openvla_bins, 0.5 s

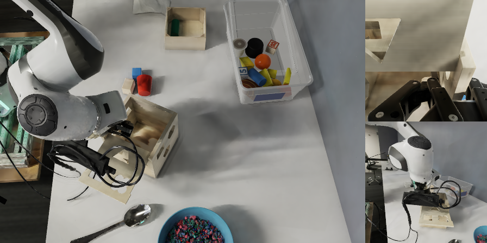R -162 1 881, 21 3 98, -90 -39 21, 32. Camera 884, 0 -46 -89

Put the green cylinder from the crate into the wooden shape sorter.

120 127 91 128 128 128 94
